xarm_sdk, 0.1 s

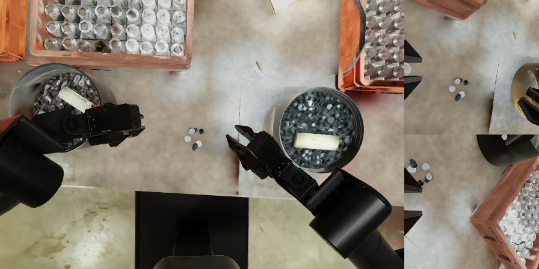R 287 -97 167, 48 51 -71, 73 -68 -1, 23. L 314 142 177, 7 -52 -85, -99 -15 1, 17. Camera 301 15 867, -2 -4 -100, 1 -100 4
right.set_servo_cartesian([286.6, -96.6, 166.8, -179.5, -44.5, 46.4])
right.set_gripper_position(184)
left.set_servo_cartesian([314.4, 142.3, 176.7, 179.2, -31.4, -80.8])
left.set_gripper_position(139)

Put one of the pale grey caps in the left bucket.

right.set_servo_cartesian([289.9, -81.6, 154.1, -179.8, -42.7, 49.2])
right.set_gripper_position(179)
left.set_servo_cartesian([320.9, 174.1, 196.3, 180.3, -29.5, -81.4])
left.set_gripper_position(100)
